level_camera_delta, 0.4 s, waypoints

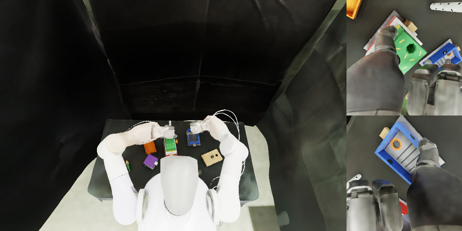R 160 1256 700, -2 86 50, 100 0 3, 93, tips -62 -44 199, -61 -156 198, -22 -78 97, -3 -80 91, 16 -85 80. L -46 1203 633, -8 87 49, 99 0 16, 80, tips -56 53 198, -55 147 198, -25 78 97, -3 80 93, 15 86 83. Camera 1352, -1 83 56, 100 1 0

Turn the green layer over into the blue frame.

R500500500500500500502t500500500i500500500 L500523501500500500512t498496499i498505499
